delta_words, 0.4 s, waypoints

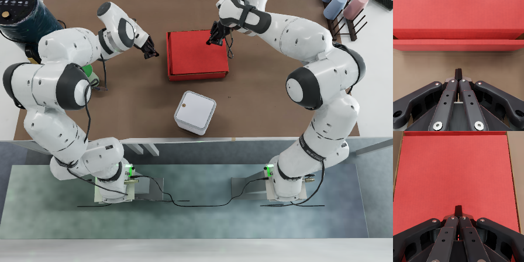R 59 1025 729, -52 85 -5, -7 1 100, 0. L -200 1075 697, 42 91 3, 7 -1 -100, 1. Camera 1131, 0 96 27, 100 0 0

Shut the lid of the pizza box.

R right 111 up 3 near 5 tipaway 1 tipright 1 L right 0 open 1
